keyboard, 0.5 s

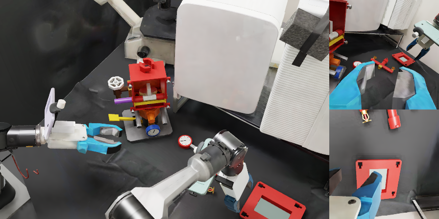R 214 996 494, 23 96 17, 46 -26 85, 58. L -133 915 633, 97 18 14, 19 -32 -93, 40. Camera 1119, 0 78 63, 100 0 0

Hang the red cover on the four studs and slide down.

R> d41 f28 s25 k9 e3 l2 x1 L> d15 f10 w4 k1 e4 l2 x1
